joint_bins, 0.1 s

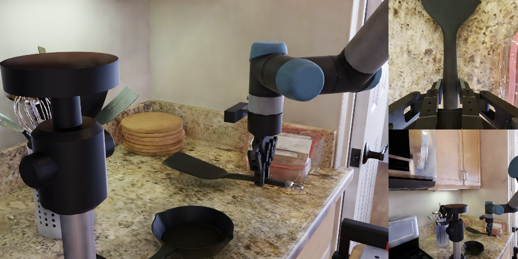R joints -219 -63 109 -135 -90 -43, 522 -246 47, -1 1 -100, 7 -100 -1, 23. Camera 157 606 465, 51 -80 -32, -84 -54 0

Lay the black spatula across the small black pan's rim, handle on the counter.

130 126 127 131 129 120 0
